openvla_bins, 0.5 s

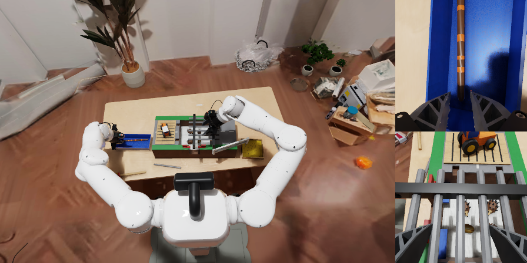R 37 -7 1251, -57 42 71, 1 -86 52, 64. L -465 49 1419, 21 19 96, 3 98 -20, 20. Camera 1273, -2 -52 -86

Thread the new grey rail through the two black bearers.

128 128 128 128 128 128 145 158 138 94 113 154 126 60
